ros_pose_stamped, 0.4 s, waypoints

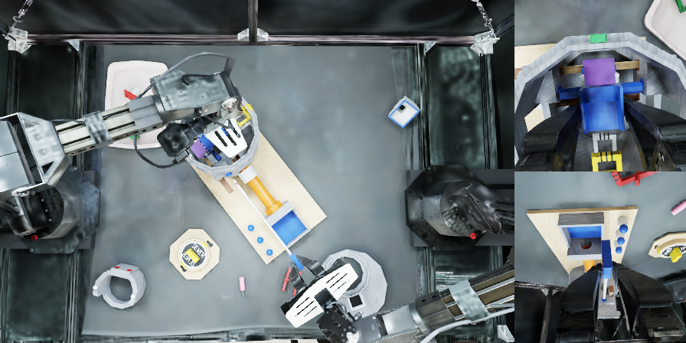R -112 -90 123, 40 30 -87, -60 80 -1, 10. L 152 86 126, -15 21 -97, 80 60 0, 40. Camera 7 6 846, 10 -2 -99, 0 -100 2
right_pose: {position: {x: -0.1117, y: -0.0901, z: 0.1230}, orientation: {x: -0.309, y: 0.916, z: 0.079, w: 0.243}}
right_gripper: {position: 0.0097}
left_pose: {position: {x: 0.1518, y: 0.0861, z: 0.1258}, orientation: {x: -0.445, y: -0.886, z: -0.059, w: 0.115}}
left_gripper: {position: 0.0396}

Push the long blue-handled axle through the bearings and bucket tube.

right_gripper: {position: 0.0000}
left_pose: {position: {x: 0.1500, y: 0.0889, z: 0.1234}, orientation: {x: -0.446, y: -0.885, z: -0.060, w: 0.119}}
left_gripper: {position: 0.0000}
